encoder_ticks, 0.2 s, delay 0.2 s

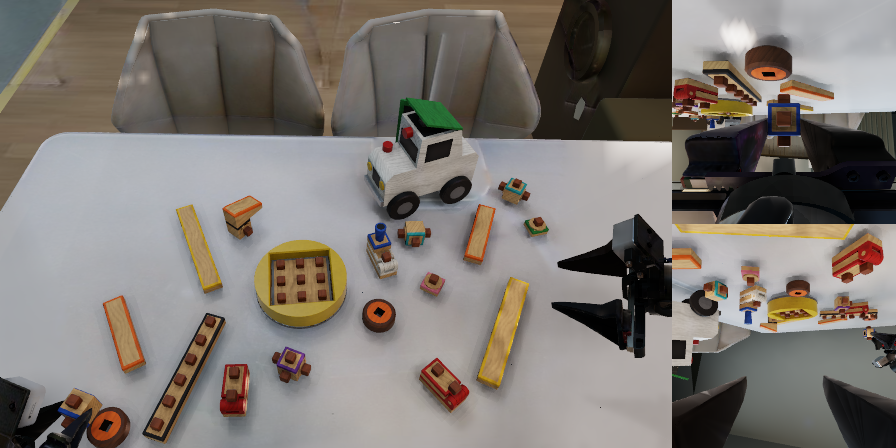R joints -38 124 57 -40 -64 -111, 313 -294 177, 43 80 -43, -88 48 1, 61. L joints 44 143 22 60 56 58, 260 325 76, 77 -39 -50, 44 90 -1, 31. Camera 5 27 702, 64 -7 -76, -11 -99 0
1617,3456,2700,1592,1316,782,61,2554,3679,2299,2725,2691,2707,31

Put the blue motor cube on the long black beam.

1617,3456,2700,1592,1316,782,63,2539,3747,2283,2839,2678,2674,1
